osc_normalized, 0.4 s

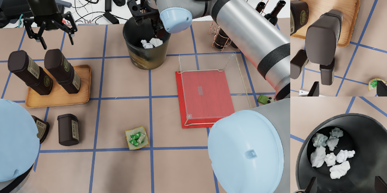R 771 -8 222, 27 13 -96, 86 41 30, 88. L 619 311 302, -38 -1 -92, 25 -96 -9, 87. Camera 183 1 804, 42 3 -91, -1 -100 -4

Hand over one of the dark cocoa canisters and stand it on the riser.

[0.000, 0.000, 0.000, 0.000, 0.000, 0.000, -1.00, 0.071, 0.156, -0.107, -0.081, 0.071, -0.092, -1.00]
